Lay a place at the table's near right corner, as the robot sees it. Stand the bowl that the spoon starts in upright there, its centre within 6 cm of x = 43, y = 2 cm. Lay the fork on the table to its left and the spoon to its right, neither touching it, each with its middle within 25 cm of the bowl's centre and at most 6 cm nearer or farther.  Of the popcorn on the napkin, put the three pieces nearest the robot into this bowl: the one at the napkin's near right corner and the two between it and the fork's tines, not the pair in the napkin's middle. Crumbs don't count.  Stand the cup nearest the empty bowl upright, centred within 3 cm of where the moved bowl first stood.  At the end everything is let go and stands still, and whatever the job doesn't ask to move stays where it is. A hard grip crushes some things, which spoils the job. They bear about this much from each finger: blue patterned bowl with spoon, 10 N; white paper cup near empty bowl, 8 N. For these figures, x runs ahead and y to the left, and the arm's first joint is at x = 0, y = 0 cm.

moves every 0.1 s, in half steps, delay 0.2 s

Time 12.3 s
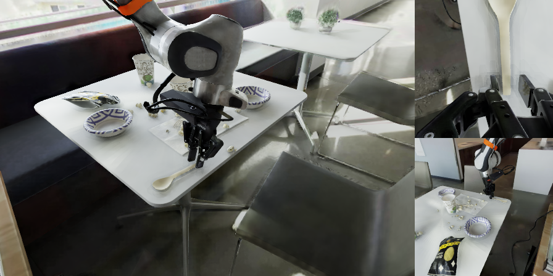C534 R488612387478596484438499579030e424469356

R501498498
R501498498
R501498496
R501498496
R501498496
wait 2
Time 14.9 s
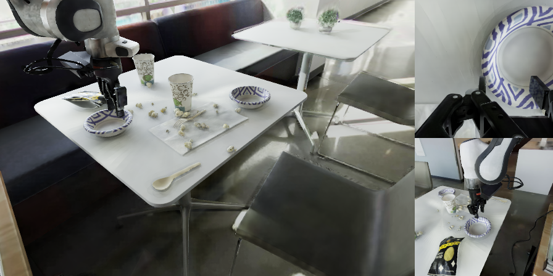C534 R423597431498600498434500575055e391449356

R484490509
R498492501
R504494499
R502496499
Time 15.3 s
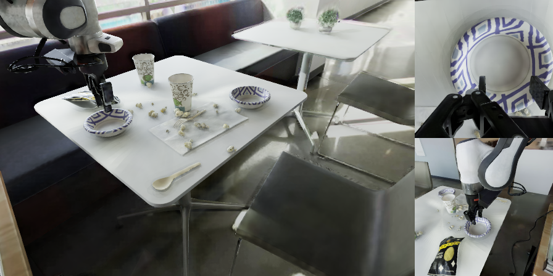C534 R418596434500600500434500575055e388449357

R502496499
R502496499
R502496499
hold
hold
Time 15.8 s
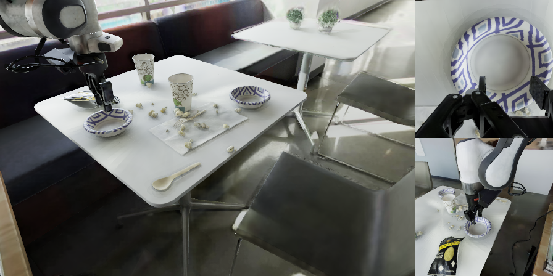C534 R418595434501600500434500575055e388449356

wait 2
R502530508
R507558517
R508588514
R507610510
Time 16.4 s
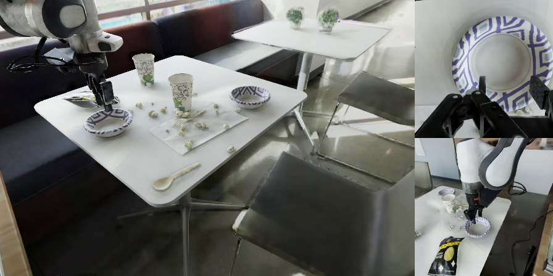C534 R418596434501600500434501575055e389450358

R511600497
R518582484
R531548470
R539520457
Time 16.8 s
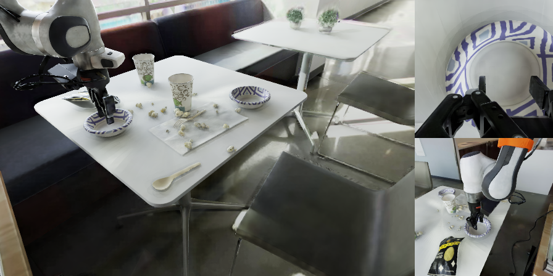C534 R417609432500600500434500575055e393454363

R556506437
R569500423
R580498413
R585498407
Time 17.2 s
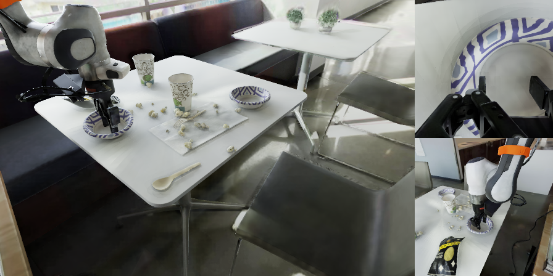C534 R423612425500600500436500577055e397455363

R585500409
R583500410
R584502412
R585502414
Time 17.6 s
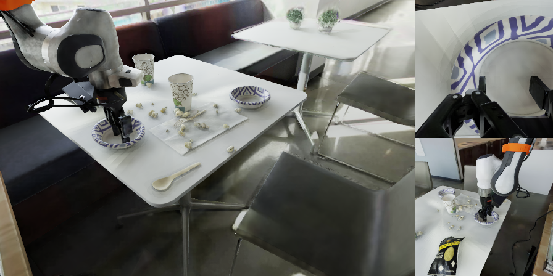C534 R436612412500600499436500577055e401453357

R578502420
R574502425
R559502440
R548502452
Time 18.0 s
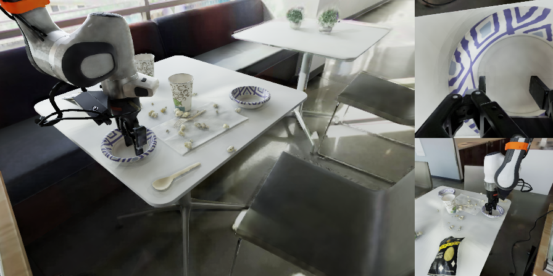C534 R447612399500600499436500577055e405453352

R531502470
R518500484
R508500493
R507500496
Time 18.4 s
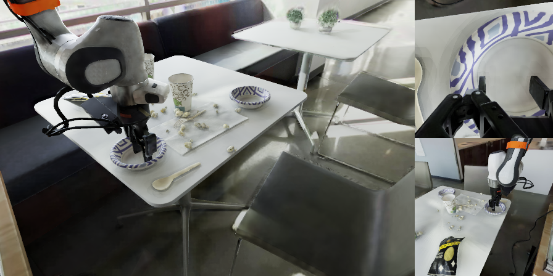C534 R453612393500600499436500577055e407453350

R507500496
R507500496
R505500496
R504500499
